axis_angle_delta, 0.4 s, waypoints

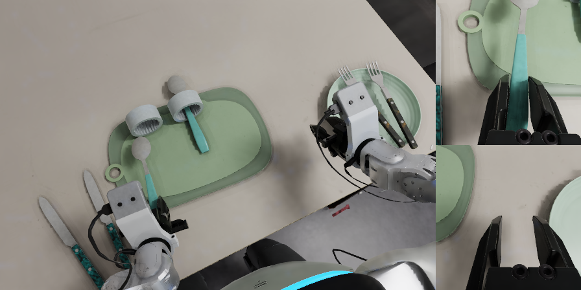R 267 -248 77, 78 4 -63, 6 -100 1, 30. L 253 96 54, 74 -13 -66, -8 -99 10, 19. Camera 86 39 675, 34 -14 -93, -38 -92 0

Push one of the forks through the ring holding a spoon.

right position: -4.9 -12.2 0.7; rotation: 0.47 0.63 0.62 2.0; gripper: 3.0
left position: 0.3 -2.6 -0.4; rotation: -0.37 -0.90 -0.22 0.9; gripper: 0.0
